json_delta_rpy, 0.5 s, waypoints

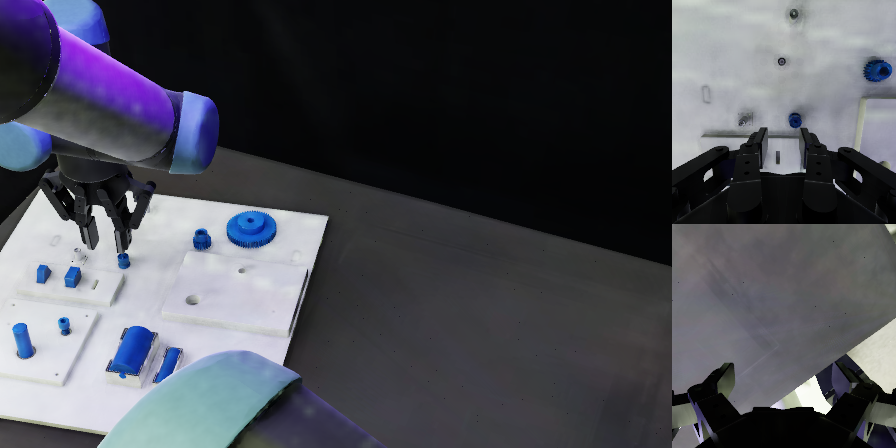R 328 -248 311, -1 1 -100, -67 -75 0, 85. L 492 438 60, 0 0 -100, 16 -99 0, 30. Camera -317 -148 911, 71 26 -66, 34 -94 0

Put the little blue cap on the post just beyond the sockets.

{"right": {"position": {"x": 0.0, "y": 0.0, "z": -0.1}}, "left": {"position": {"x": 10.2, "y": -10.5, "z": -0.5}, "rotation": {"roll": 0.1, "pitch": -0.3, "yaw": -0.3}}}
